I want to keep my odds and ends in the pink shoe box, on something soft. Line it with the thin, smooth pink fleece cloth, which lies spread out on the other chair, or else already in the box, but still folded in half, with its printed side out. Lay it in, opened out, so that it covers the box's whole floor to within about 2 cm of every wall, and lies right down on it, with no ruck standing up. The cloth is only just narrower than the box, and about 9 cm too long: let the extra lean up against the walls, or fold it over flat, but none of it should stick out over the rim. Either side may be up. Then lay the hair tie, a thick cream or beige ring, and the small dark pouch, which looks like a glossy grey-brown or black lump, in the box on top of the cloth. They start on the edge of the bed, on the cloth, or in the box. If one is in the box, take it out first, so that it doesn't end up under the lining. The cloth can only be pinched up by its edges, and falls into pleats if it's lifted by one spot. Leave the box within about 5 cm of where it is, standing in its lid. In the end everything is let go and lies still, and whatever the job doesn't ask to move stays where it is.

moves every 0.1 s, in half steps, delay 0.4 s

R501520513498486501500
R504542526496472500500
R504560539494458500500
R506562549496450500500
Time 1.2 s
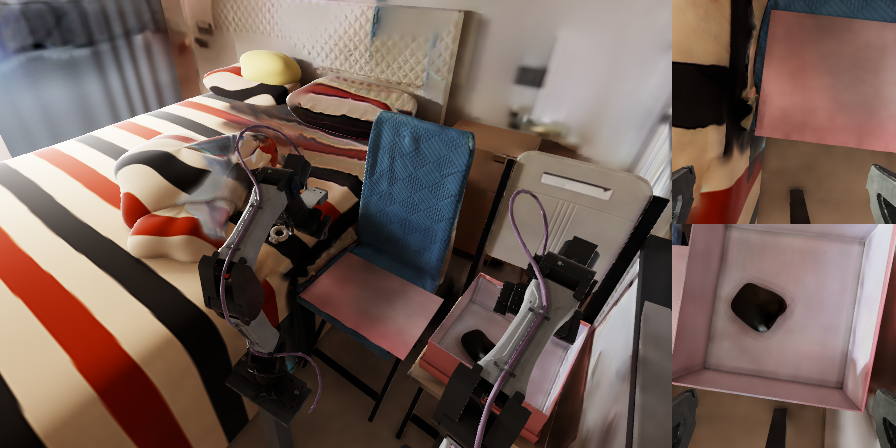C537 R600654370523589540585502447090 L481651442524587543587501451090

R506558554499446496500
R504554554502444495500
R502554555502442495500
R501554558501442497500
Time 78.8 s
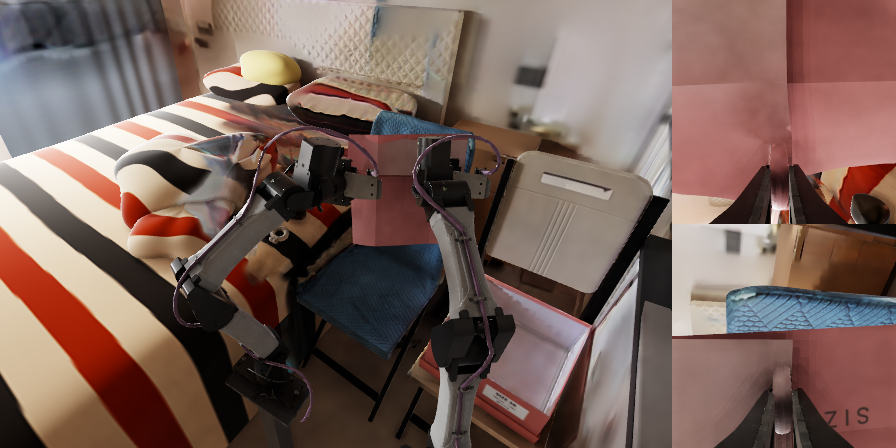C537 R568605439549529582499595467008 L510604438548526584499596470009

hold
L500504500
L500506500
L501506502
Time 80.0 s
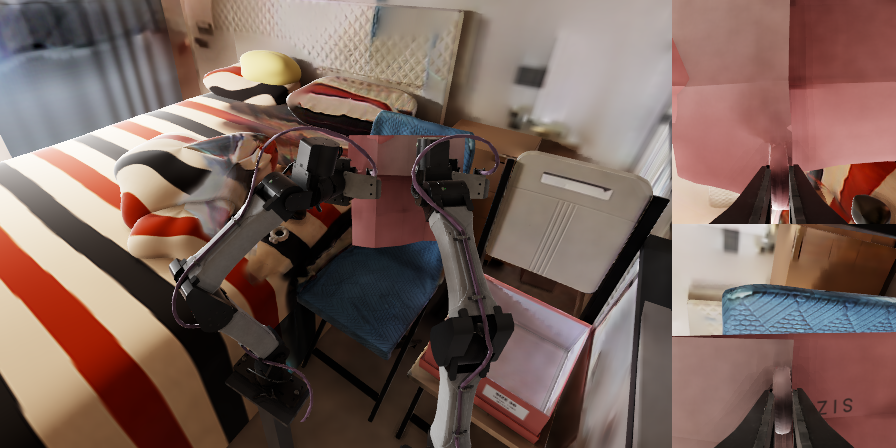C537 R567606440549529582500594466008 L510604438549526584500596471009

hold
hold
hold
hold
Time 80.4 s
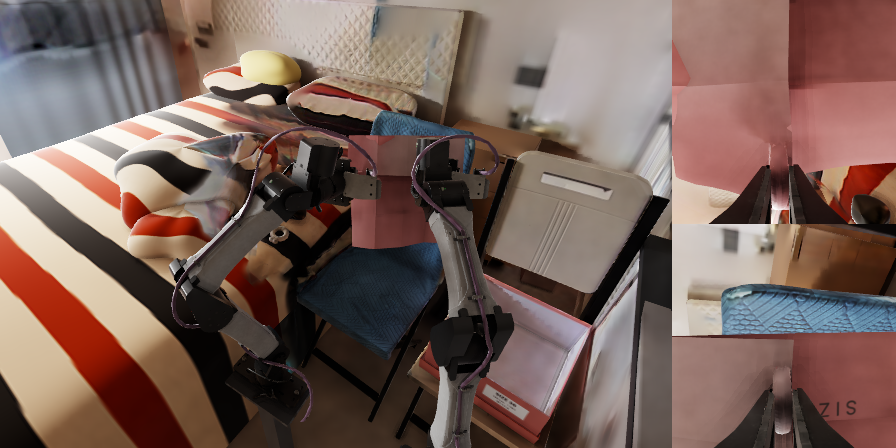C537 R567606440549529582500594466008 L510604438548526584500596471009

hold
hold
hold
hold
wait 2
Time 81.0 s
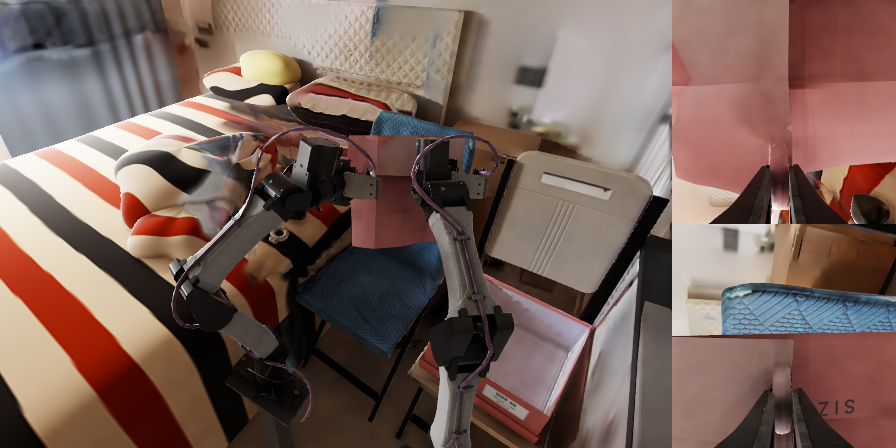C537 R567607440549529582500594466008 L510604438548526584500596471009

hold
hold
hold
hold
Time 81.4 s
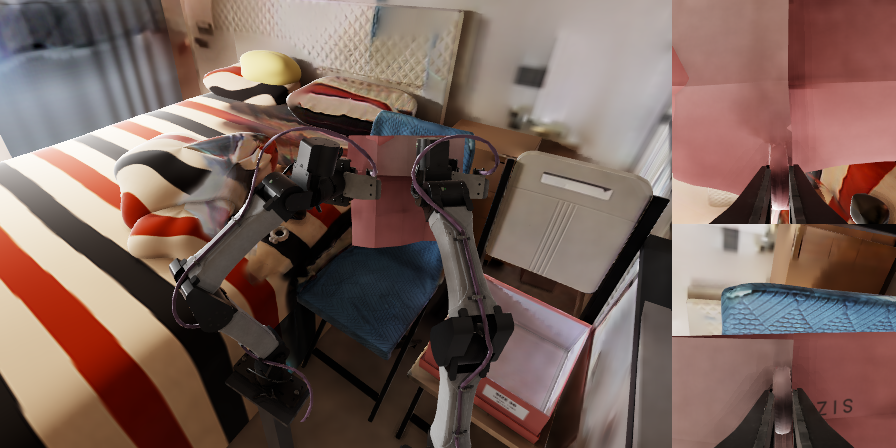C537 R567607440549529582500594466008 L510604438548526584499596470009

hold
hold
hold
hold
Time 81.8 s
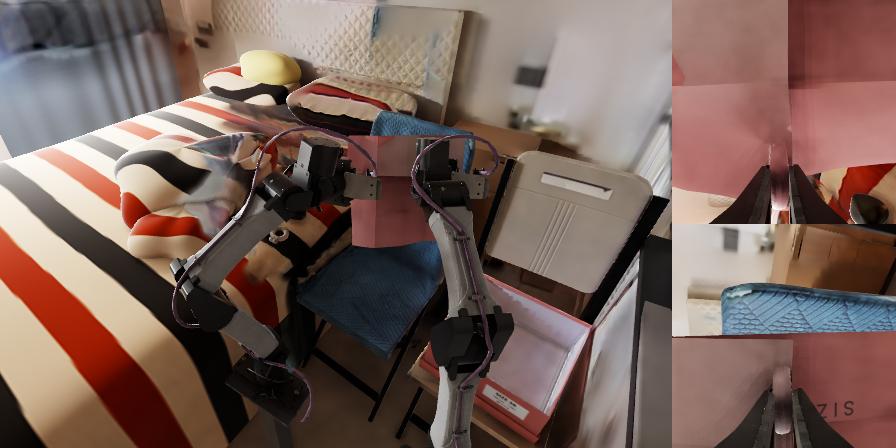C537 R567607440549529582500594466008 L510605438548526584499595470009

hold
hold
hold
hold
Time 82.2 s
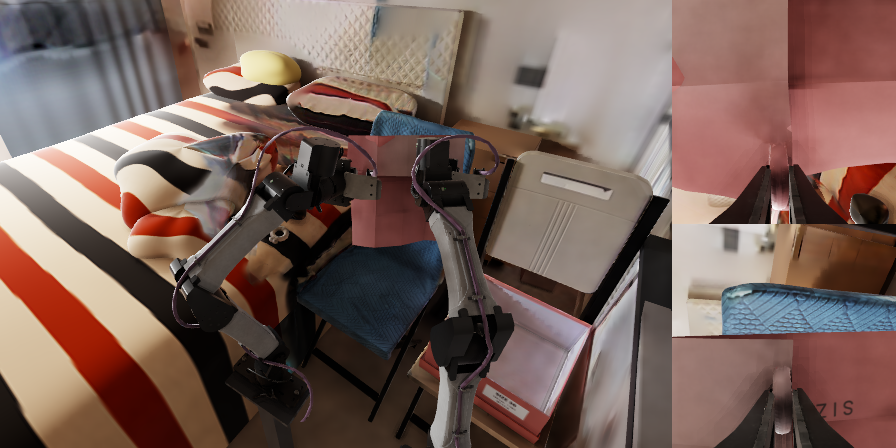C537 R567606440549529582500594466008 L510605438548526584499595470009

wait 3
R514490475503508501493 L515490494501506502492
R526478449505514502493 L532480488503512503492
R527476447507516502493 L534480487503512503492
R533470436510520503493 L540482480504516505492
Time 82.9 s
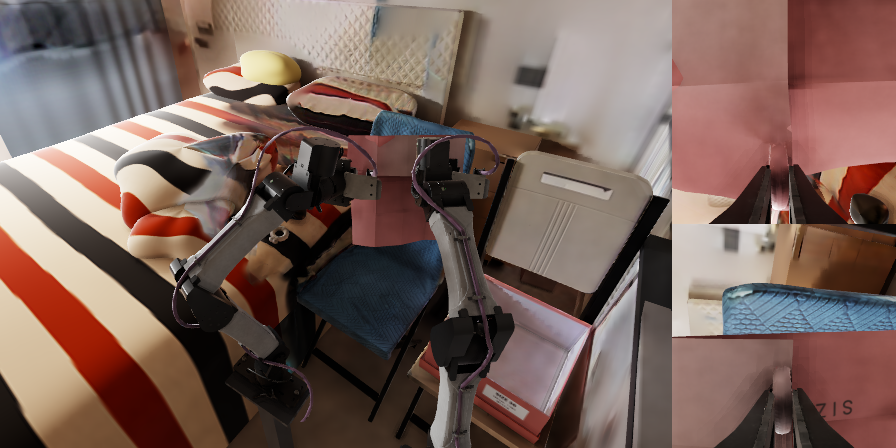C537 R567606440549529582500594466008 L510605438548526584499595470009

R539476434508522503493 L548484475505520507492
R537488447506520504493 L544484475505520507492
R542494443503522503493 L549484471506522504492
R545500438501524504493 L552482467506522504493
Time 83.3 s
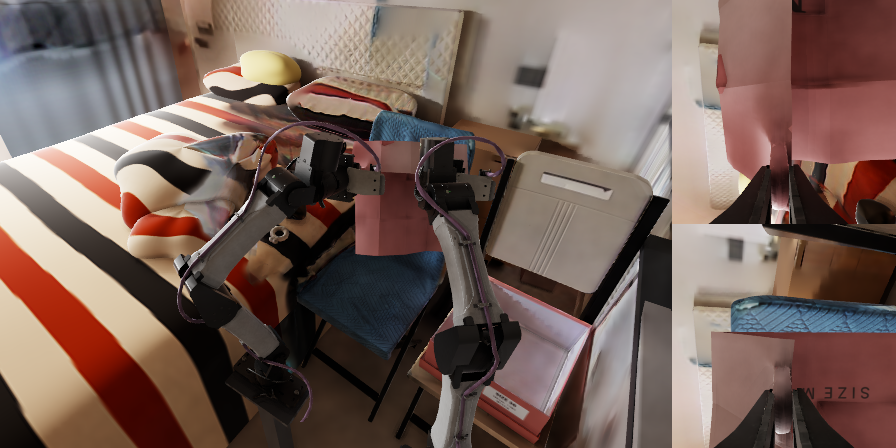C537 R569603434552527581499595469008 L513601438550525583499596471009

R542500441501524504493 L549482471505520502492
R546500431503524503493 L554486468505522502492
R549504426501526502493 L557490465505522502492
R545506433501524502493 L555492466505522502492
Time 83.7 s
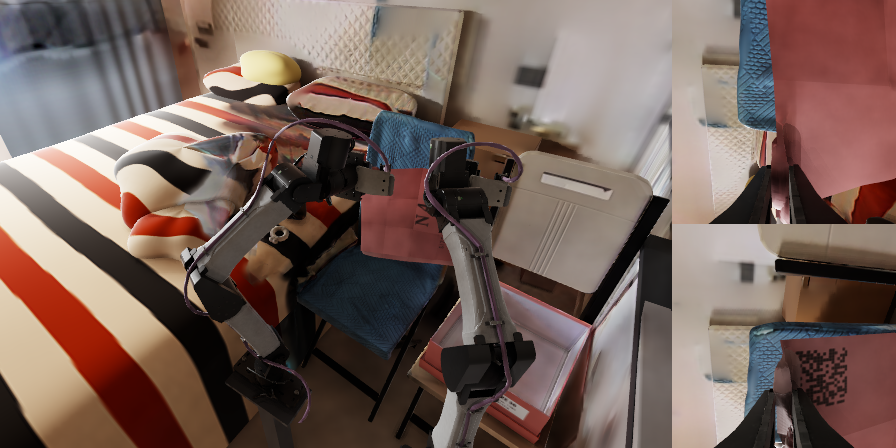C537 R573598425557524579497596473008 L518600436555525580496596472009

R546502431503524501493 L559490464505520502492
R547506428501524502493 L560490462505520502492
R543506434501522502493 L557492463505520502492
R544504431501522504493 L558494463505518502492
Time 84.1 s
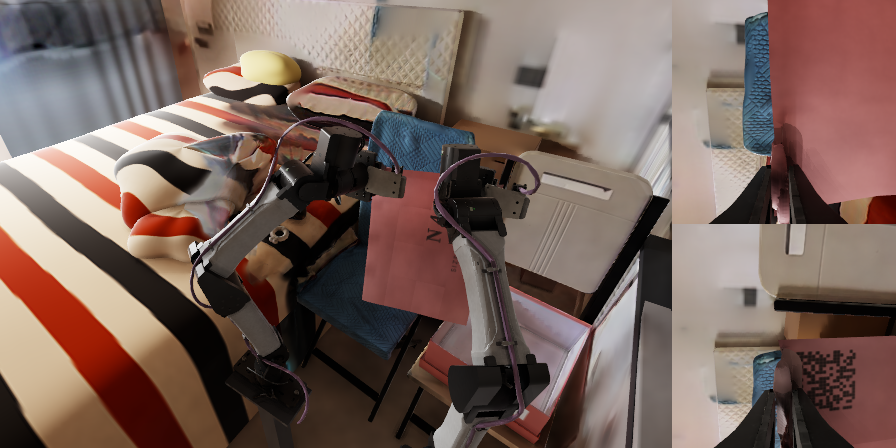C537 R579597414564523573494597476008 L526598432562525575493596474009

R546510429501522502493 L560492460506518500492
R543510439499520503493 L556494461505516502492
R541508435499520503493 L560496460504516500492
R545506433499520503493 L563492458506516500492
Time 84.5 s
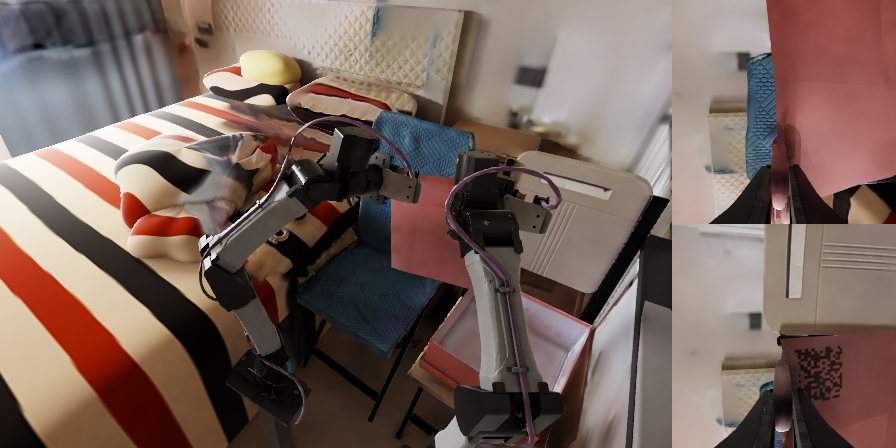C537 R586595403571520567492597479008 L535597426569525568489596476009

R539512446499516503493 L554496462504514500492
R542512441499516503493 L560500460505512502492
R544512442497514503493 L561500459504512500492
R538512455496512501493 L550500464504510500492
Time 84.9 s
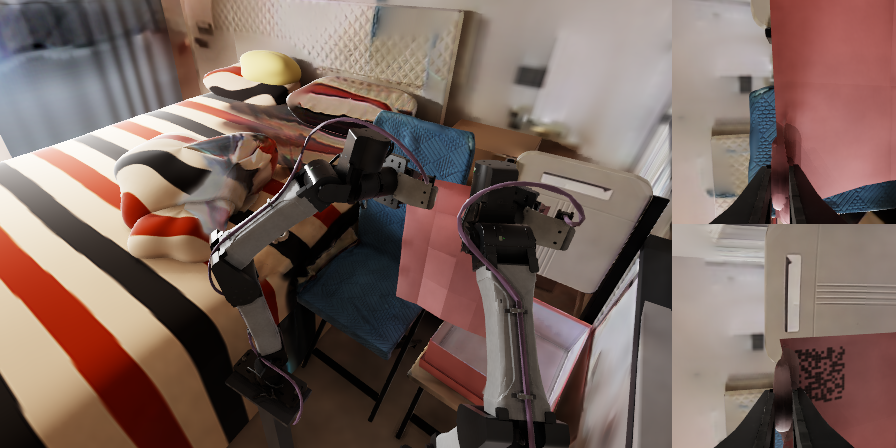C537 R593595390577519560490598481008 L545596419576524561487597477009

R540512453494510502493 L553502465504508500492
R540516454494508502493 L553500465505508502492
R535512463494508502493 L544500470504506500492
R530512467494504502493 L541502473
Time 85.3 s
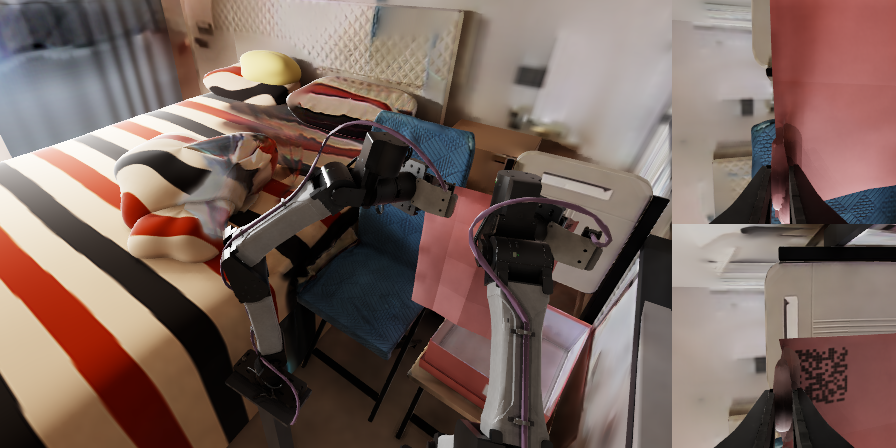C537 R600595379583519553488598484008 L554596412581524554486597479009

R527512477494502502493 L534502476504502500492
R532514477494504502493 L536500476
R524512484 L528504483
R520508490 L521502488503498501492
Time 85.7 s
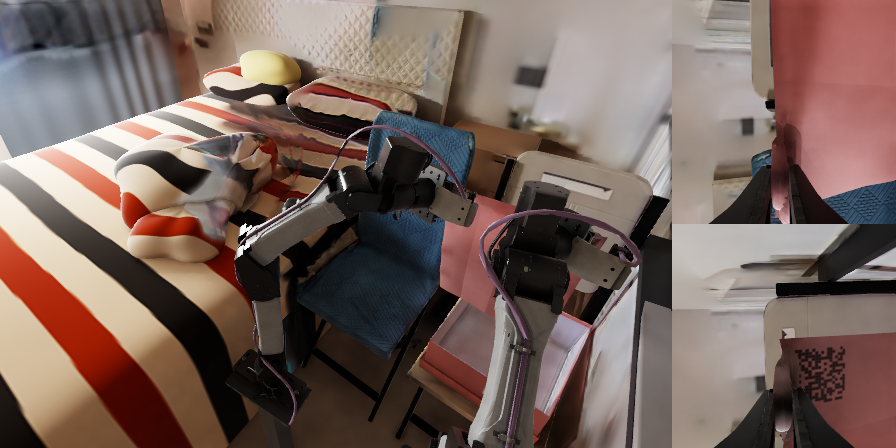C537 R606595371586519548486598485008 L562596407584524549484597480009

R519508493 L517500489
R519506493498500501493 L517500487
R518506495 L515504488503498501492
R518506497 L513506489
